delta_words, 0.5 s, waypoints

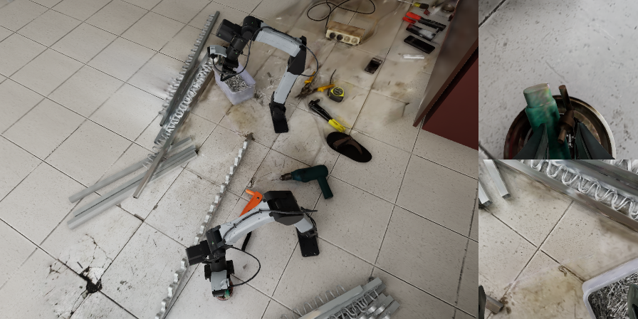R -77 977 1079, -48 87 -6, -12 1 99, 98. L -60 1204 216, 12 79 -60, -98 2 -17, 21. Camera 1282, 0 85 53, 100 0 0

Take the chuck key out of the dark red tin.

L left 1 up 1 away 1 tipaway 1 tipleft 1 close 20
